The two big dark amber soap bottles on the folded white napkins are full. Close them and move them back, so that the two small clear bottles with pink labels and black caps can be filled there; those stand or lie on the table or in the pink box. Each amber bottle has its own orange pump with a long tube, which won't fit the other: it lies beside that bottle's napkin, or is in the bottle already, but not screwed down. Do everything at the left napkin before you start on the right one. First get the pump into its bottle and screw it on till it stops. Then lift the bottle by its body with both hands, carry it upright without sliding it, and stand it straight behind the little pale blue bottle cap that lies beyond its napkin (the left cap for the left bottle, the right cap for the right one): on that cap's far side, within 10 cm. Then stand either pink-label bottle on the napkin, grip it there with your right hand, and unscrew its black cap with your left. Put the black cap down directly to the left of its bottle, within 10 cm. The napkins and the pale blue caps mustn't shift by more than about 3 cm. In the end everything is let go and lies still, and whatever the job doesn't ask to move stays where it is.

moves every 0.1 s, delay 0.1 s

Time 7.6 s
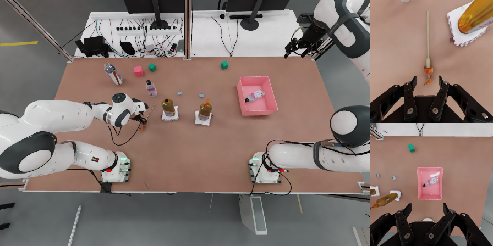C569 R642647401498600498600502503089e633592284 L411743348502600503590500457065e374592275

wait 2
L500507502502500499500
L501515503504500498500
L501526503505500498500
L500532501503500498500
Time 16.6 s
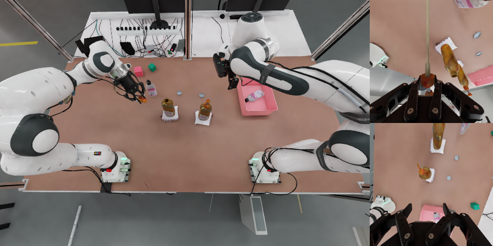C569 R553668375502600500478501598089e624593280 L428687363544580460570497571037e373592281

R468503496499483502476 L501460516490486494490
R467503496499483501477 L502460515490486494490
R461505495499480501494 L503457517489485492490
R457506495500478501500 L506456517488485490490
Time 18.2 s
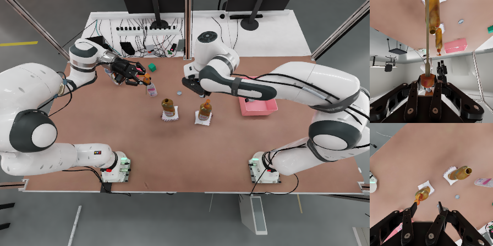C569 R516676364500600499418501557065e612597293 L449650369589531465538495592037e371592281

R482500504501490500500 L526495504489493490490
R487499504501493500500 L524499504490494491490
R492498504501496500500 L522500506492494492490
R495497505501497500500 L520500507493494492490
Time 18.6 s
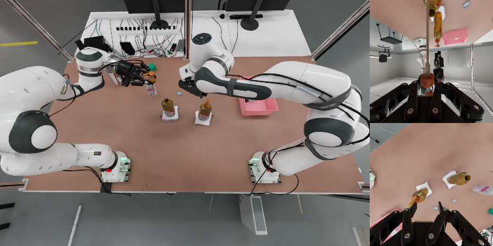C569 R512677364500600499414500551065e610598296 L457646368594515468533497594037e372592281

R496497505 L518503507494495494490
R496497504 L515504507494495495490
R496497504 L510506507495496498490
R497498503 L509507507496497499490
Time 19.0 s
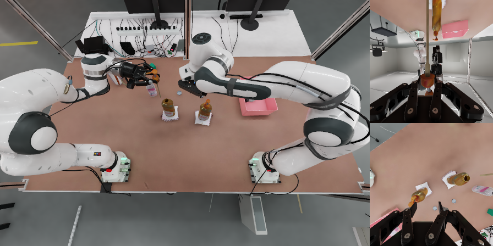C569 R512676364500600499413500550065e609598296 L462644368596506471529497596037e372592281

R497499502 L508506507496497499490
L510505507496497498490
L511506507496497498490
L511507506496497498490
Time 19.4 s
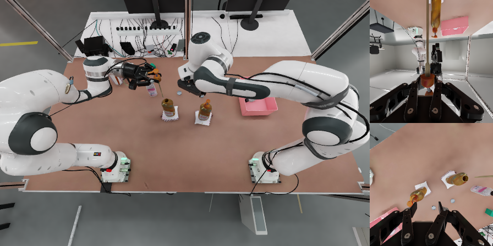C569 R510676365499600500413500549065e609599297 L464642368596502473527497596037e372592281

R502500499 L508508506496498499490
R502499499 L505509506496499501490
R502499499 L503509507496499502490
L502509508496499502490
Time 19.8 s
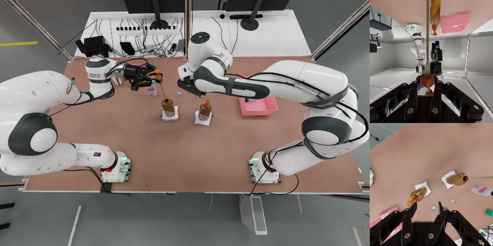C569 R511676365500600500413500549065e609599297 L465642367597499474526497596037e372592281

L502509508496499502490
L502509508496499502490
L502508507496499501490
L502506506496500501490
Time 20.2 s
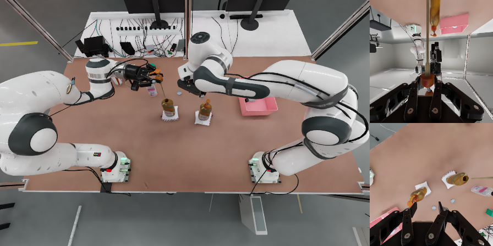C569 R511676365500600500413500549065e609599297 L466644368597500475525497597037e372592281

L501503505497500501490
L500500504
L500498503
L500497502
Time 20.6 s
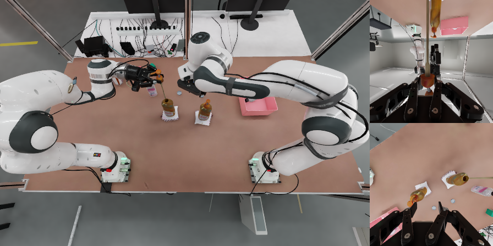C569 R511676365500600500413500549065e609599297 L466645369597500475525500597037e372592282

L500497501
hold
hold
hold
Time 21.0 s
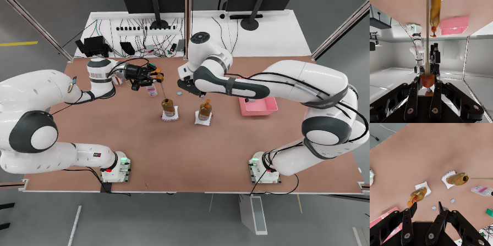C569 R511676365500600500413500549065e609599297 L466644369597500475525500597037e372592283

hold
L500502499
L500502499
L500502499
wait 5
L500504499
L501507500499500500490
L502514501
L502521501
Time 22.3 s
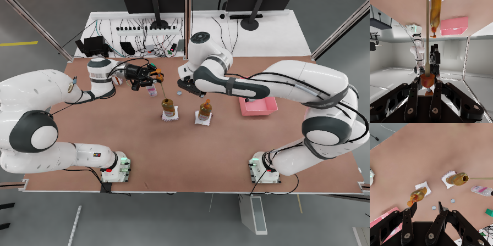C569 R511676365500600500413500549065e609599297 L466645369597500475525501597037e372592284

L502531500
L501537499
L500545498
L500548497
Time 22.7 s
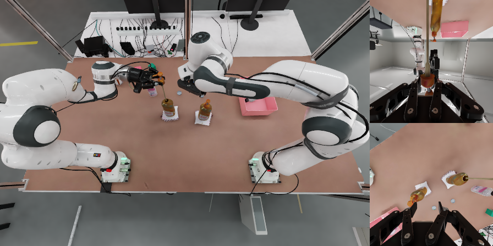C569 R511676365500600500413500549065e609599297 L467655370597501475525504597037e373593289

L500540497
L500540497
L500542497
L500544497
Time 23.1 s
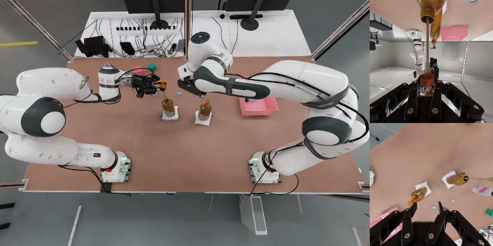C569 R511676365500600500413500549065e609599297 L467668370597501475525504597037e373595297

L500547497
L500548497
L500541497
L500539497
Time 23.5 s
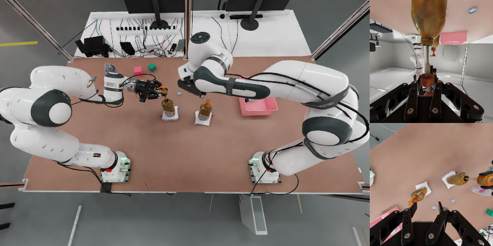C569 R511676365500600500413500549065e609599297 L467682370597501475525504597037e374597306

L500535498
L500525499
L500522500502501498490
L500519500502501498490
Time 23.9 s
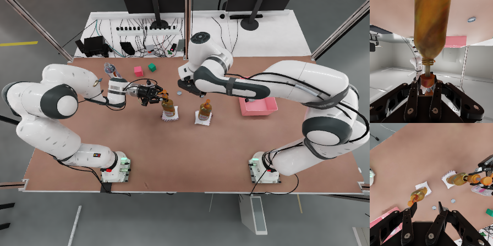C569 R511676365500600500413500549065e609599297 L466692369597500475525505597037e375601313

L500515500503501498490
L500514500503500498490
L500512500503500498490
L500509499503500499490
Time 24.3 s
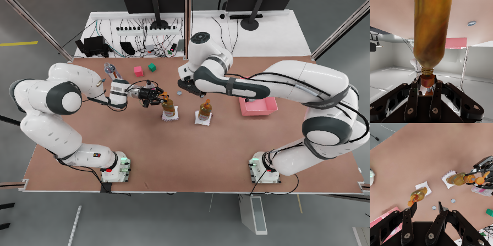C569 R511676365500600500413500549065e609599297 L467697370597500475525505597037e375603317

L500508499503500499490
L500508499503500499490
L499509499503500499490
L499508500503500498490
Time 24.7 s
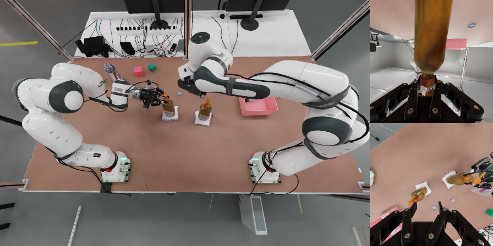C569 R511676365500600500413500549065e609599297 L467699369597500475525505597037e375604319

L499507500503500498490
L499505500503500498490
L499503500503500499490
L498503499503500499490
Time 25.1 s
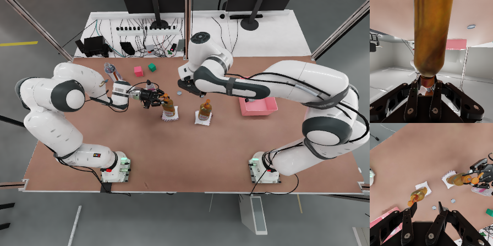C569 R511676365500600500413500549065e609599297 L467700370597500475525505597037e376605320

L498503499503500499490
L498503499503500499490
L498503499
L498502499
L498502499
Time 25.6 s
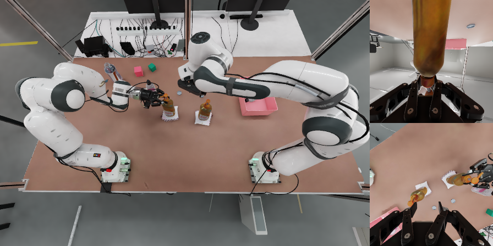C569 R511676365500600500413500549065e609599297 L467700370597500475525502597037e376605320

L498502499
L498502499
L498502499
L499502499
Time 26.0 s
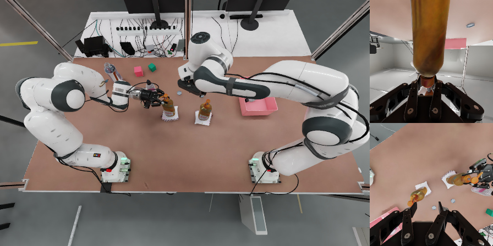C569 R511676365500600500413500549065e609599297 L467701370597500475525501597037e376605321

L499502499
L499502499
R491502500500503500500 L499502499499500500540
R483503501500506501500 L499502500499500500540
R468506503500512502500 L492502501499500500540
R456509505500516502500 L485500504499499500540
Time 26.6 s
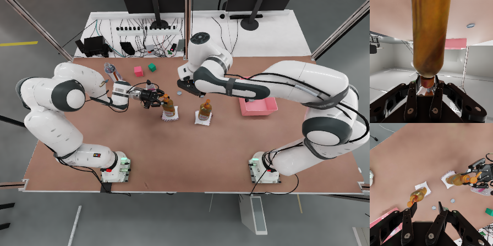C569 R509676364499600500415499552065e608599298 L467702369597500474526502597056e375605321

R452510508499516502500 L483496506500499499532
R447512511499517502500 L476495508501499500520
R444513514499518503500 L472495508501499501508
R447512515499517502500 L472494509501499502500
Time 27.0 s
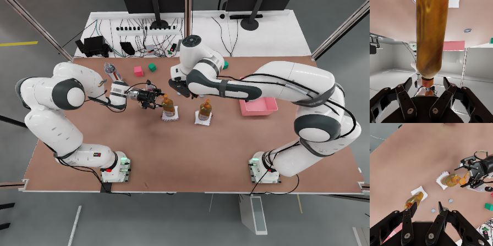C569 R497678364496600501424496565065e602603302 L460705371597502475525502597089e373606322

R446512514500518502500 L476498509502498505500
R445511514500519502500 L481501508503497508500
R449510513500518502500 L486503506503497510500
R448511512500518502500 L491505503504496513500
